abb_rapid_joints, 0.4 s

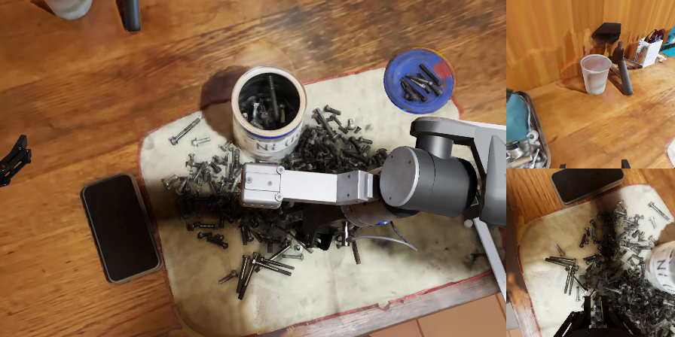R joints 84 53 -100 -122 67 51 12, 324 -42 109, 11 42 -90, 98 -21 2, 12. L joints 8 19 -21 -116 1 54 -42, 466 331 127, 79 -21 -58, -25 -97 1, 70. Camera 115 37 1056, 29 -3 -96, -12 -99 0
T_ROB_R: MoveAbsJ [83.6,53.2,-100.0,-121.8,66.8,51.4,11.5], vmax, fine, tool0;
T_ROB_R: g_MoveTo 11.8;
T_ROB_L: MoveAbsJ [7.7,18.9,-21.4,-116.3,1.3,53.7,-41.8], vmax, fine, tool0;
T_ROB_L: g_MoveTo 70.4;

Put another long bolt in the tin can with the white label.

T_ROB_R: MoveAbsJ [74.4,60.5,-103.5,-129.3,69.2,42.0,-4.0], vmax, fine, tool0;
T_ROB_R: g_MoveTo 10.7;
